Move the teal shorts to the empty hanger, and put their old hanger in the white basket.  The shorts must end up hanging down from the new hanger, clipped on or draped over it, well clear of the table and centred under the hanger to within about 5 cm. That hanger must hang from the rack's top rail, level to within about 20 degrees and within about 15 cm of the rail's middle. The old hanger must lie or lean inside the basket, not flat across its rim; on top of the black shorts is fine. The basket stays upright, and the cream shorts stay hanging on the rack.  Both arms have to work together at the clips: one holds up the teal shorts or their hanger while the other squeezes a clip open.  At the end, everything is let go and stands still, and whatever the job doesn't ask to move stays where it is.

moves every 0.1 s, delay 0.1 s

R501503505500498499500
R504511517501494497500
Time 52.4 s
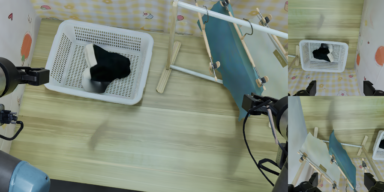C573 R571686304508587549401500515088 L434690324503589545401498511088

R507524535502488493500
R509539553503481490500
R510553566504474486500
R509564572505470483500
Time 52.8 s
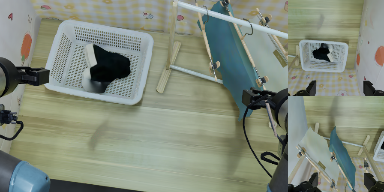C573 R572691311508586551400505507088 L434690324503589545401498511088

R506570571505468482500
R503571563505469482500
R501564551505473484500
R499551537504479487500
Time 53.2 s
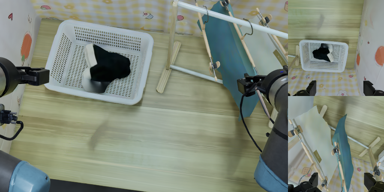C573 R574707328506583556404519482088 L434690324503589545401498511088

R499534523503486491500
R499520513502491495500
R499511507501495497500
R499505503
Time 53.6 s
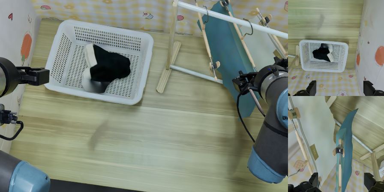C573 R574717335505581559409528470088 L434690324503589545401498511088

R499503502
hold
hold
hold
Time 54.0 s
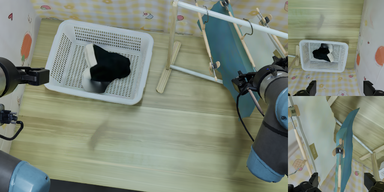C573 R574718336505581559410529468088 L434690324503589545401498511088

hold
hold
hold
R501503502500500500477 L503499495497496498500
R501507504500500500477 L505497489494492495500
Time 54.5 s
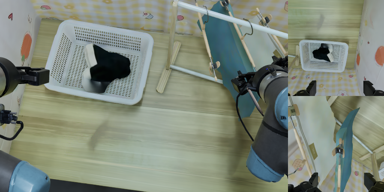C573 R574718336505581559410529468088 L434690324503589545401498510087

R501510507501500500477 L508496484491488493500
R501513508 L510496481489486492492
R501514510501500500470 L511495479488485491492
R501515510501500500478 L511495478488484491492
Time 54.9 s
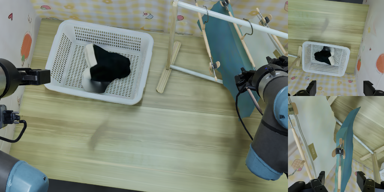C573 R574720337505580559410529468064 L435689320503592540400503502087

R501515510501500500465 L511495478488484490490
R501515511501500500465 L511495477488484490494
R501515511501500500479 L511495477488484490500
R501515511500500500484 L511495477488484490492
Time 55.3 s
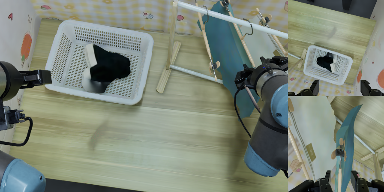C573 R575723339505580560410530468037 L437688315506595531401510488079

R501516511500500500494 L511494477487483490493
R501516511 L511494478487484490495
R501512509 L511494478487483491492
R501508506 L511494478487484491495
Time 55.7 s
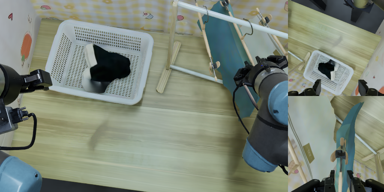C573 R575727342505580560410530468027 L440686309511597522405516474072

R500505503 L511494478488484491500
R500502502500500500474 L511494478488484490492
R500501501500500500474 L511494477488483490495
R500501501500500500474 L511495478488483490500
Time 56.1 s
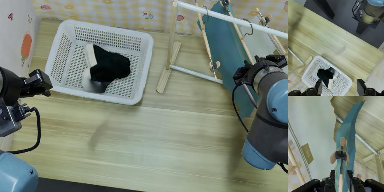C573 R575728343505580560410530468026 L442685304515598514411520459068

L511495478487483490492
R500500500500500500488 L511494478487483490495
R500500500500500500491 L511494478487484490500
R500500500500500500491 L511494478487484490492
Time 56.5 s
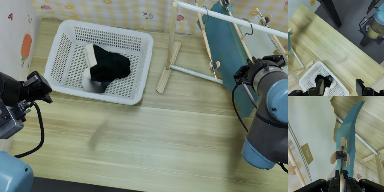C573 R575729343505580560410530468009 L445684299522597506419522445062

R500500500500500500491 L512494478488484490495
L512494478488484491500
R501497497 L512494478488484491492
R502494495 L511493477488483490495
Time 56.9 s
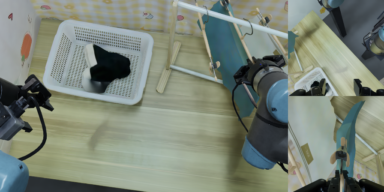C573 R575729343505580560410530468009 L448682294529596500429521433056

R503492493 L511493477488483490500
R504490492 L511493477488483490493
R504489492 L511494478488484490495
R504489492 L511494479488485491500
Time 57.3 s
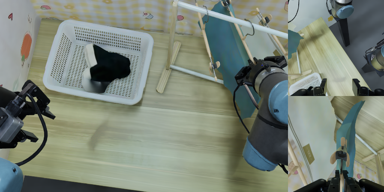C573 R576727342505580560410530468009 L450681288537593495441519422052

R503491493 L509496483490488493500
R503491494 L508495485490488493500
R503490494 L507495486491488493500
R503490494 L507494487491488493500
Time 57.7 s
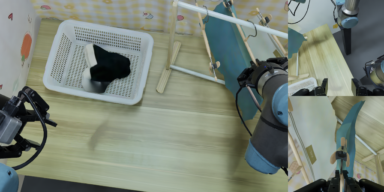C573 R576725340505580560410530468009 L452679284544589491452516414048

R503490494 L506494487491488493500
R504489492 L506489488489486491500
R505487491 L506485489487483490500
R504488492 L505486492489485491500
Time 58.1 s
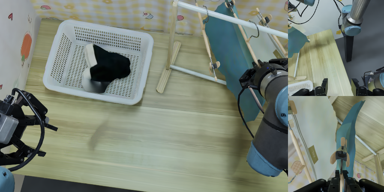C573 R577723339505580560410530468009 L454678281550586489462511408048

R503491494 L503487495491488493500
R502494497 L502489497493491495500
R501496498 L501491499495493496500
R501497499 L501493500496495497500
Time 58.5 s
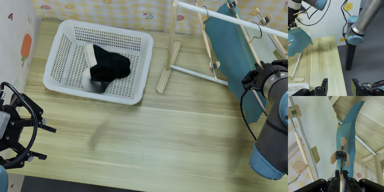C573 R578721337505580560410530468009 L455675279557581488472506404048

R500498500 L501494500497496497500
L501495500497496497500
L500495500497496498500
L500495500497497498500
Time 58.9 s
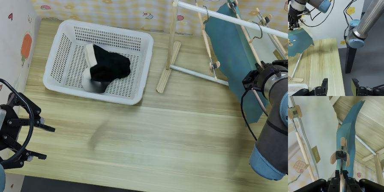C573 R578721337505580560410530468009 L455673279559580488476503403048

L500495500497497498500
L500495500497497498500
L501495500498497498500
L501495500498497498500
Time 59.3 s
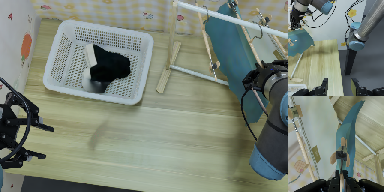C573 R578721337505580560410530468009 L455672279561578488479501402048

L501496501498497498500
L500496501498497498500
L500497501498497498500
L500497500498498499500
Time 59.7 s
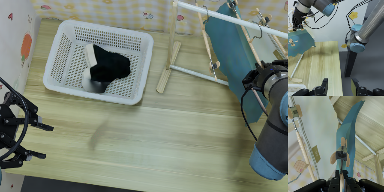C573 R578721337505580560410530468009 L455671279562577488481500402048

hold
hold
hold
hold
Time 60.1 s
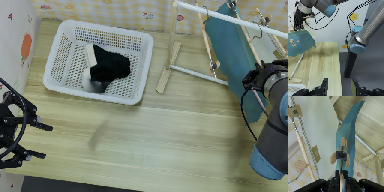C573 R578721337505580560410530468009 L455671279563577488483499402048

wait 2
R498500495499501501491
R490502482495505501491
R481503463490511502491
R472504439486517501491
R467503417482522500491
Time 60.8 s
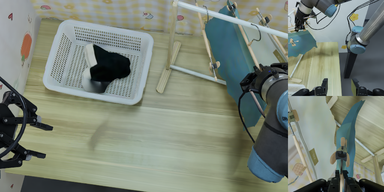C573 R576721333507582557409528470009 L455670279563577488483499401048

R468500400481525497491
R474497390482526494491
R482493390485525491491
R490491401488522489491
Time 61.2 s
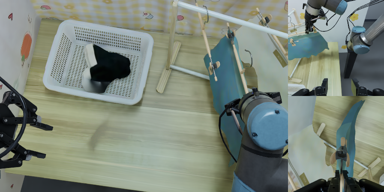C573 R568722312517590541404525485009 L455670279563577488483499401048

R496491422492517490491
R499493448495511493491
R500495469497506495491
R501496484499503498491
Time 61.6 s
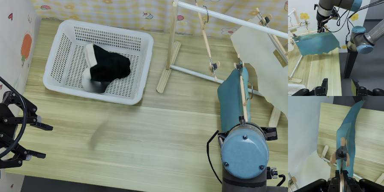C573 R566720292529591530405532497009 L455670279563577488483499401048

R500498492
R500498497
hold
hold
